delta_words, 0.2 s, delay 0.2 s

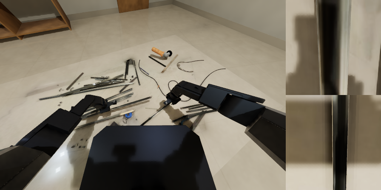R 249 641 303, 0 100 0, -60 0 80, 44. L -295 677 241, 9 100 2, 29 0 -96, 15. Base. Camera 751, 1 87 50, 100 -1 0

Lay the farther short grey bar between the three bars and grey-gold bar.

R right 0 open 1 L left 41 down 1 near 16 ccw 1 close 14 B500500500
